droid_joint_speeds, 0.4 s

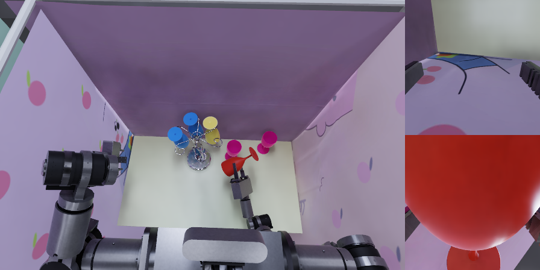R joints -111 107 84 -68 -22 -58 -127, 396 -117 252, 93 22 30, -37 50 78, 68. L joints 143 -107 -54 -117 -93 -41 3, 378 430 333, 30 -3 -95, -95 1 -30, 78. Camera 52 38 1330, 42 2 -91, 3 -100 -1

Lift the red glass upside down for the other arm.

[0.00, -0.04, -0.09, -0.17, -0.90, 0.00, -0.46, 0.64, 0.00, 0.00, 0.00, 0.00, 0.00, 0.00, 0.00, 0.00]
